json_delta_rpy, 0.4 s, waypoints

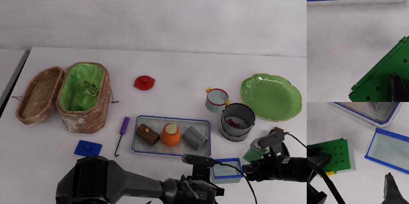R 174 -195 187, 40 42 -81, 50 -85 -20, 27. L 153 -52 96, 51 -5 -86, -12 -99 -1, 18. Camera -217 56 957, 62 4 -78, 6 -100 0

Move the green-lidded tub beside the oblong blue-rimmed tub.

{"right": {"position": {"x": -0.1, "y": 0.2, "z": 0.0}, "rotation": {"roll": 0.0, "pitch": 0.0, "yaw": 0.1}}, "left": {"position": {"x": -1.5, "y": -4.5, "z": -16.4}, "rotation": {"roll": -0.7, "pitch": -1.2, "yaw": -0.1}, "grip": 0.00}}
